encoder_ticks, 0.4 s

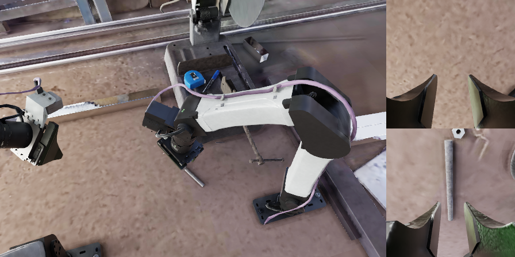R joints 55 98 64 -44 6 25, 183 -56 49, 20 11 -97, 49 -87 0, 33. L joints 3 70 62 -61 27 47, 249 270 166, 35 -44 -83, -76 -65 2, 44. Camera -125 5 717, 52 -14 -84, -26 -97 0
2673,3164,2775,1552,2117,2329,33,2086,2846,2757,1358,2360,2588,44

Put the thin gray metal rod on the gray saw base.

2677,3187,2738,1614,2117,2332,33,2086,2846,2757,1358,2360,2588,44
